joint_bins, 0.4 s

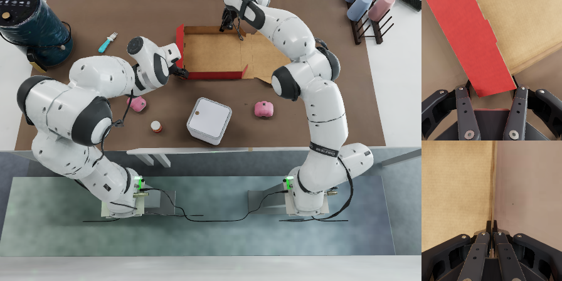R joints 22 54 -4 -56 27 113 -82, 715 -47 36, -8 37 -92, 100 5 -6, 4. L joints -47 3 15 -143 -46 161 36, 471 146 32, 19 -35 -92, -43 -87 25, 55. Camera -156 16 1131, 27 0 -96, -1 -100 0

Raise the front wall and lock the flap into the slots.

128 128 128 128 128 128 128 0 126 129 127 130 150 129 118 129
